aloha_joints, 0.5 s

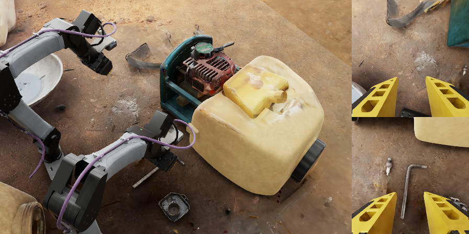R joints 29 94 61 -36 1 10, 318 -36 84, 32 15 -93, 34 -94 -4, 48. L joints 26 79 73 -59 2 6, 288 345 198, 38 15 -91, 34 -94 -1, 47. Camera 97 -489 986, 31 51 -80, 86 -52 0
[0.457, 1.387, 1.269, -1.037, 0.041, 0.102, 0.51, 0.508, 1.646, 1.073, -0.636, 0.023, 0.169, 0.51]

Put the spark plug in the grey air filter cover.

[0.457, 1.387, 1.269, -1.037, 0.041, 0.102, 0.50, 0.651, 1.869, 1.349, -0.745, 0.153, 0.463, 0.46]
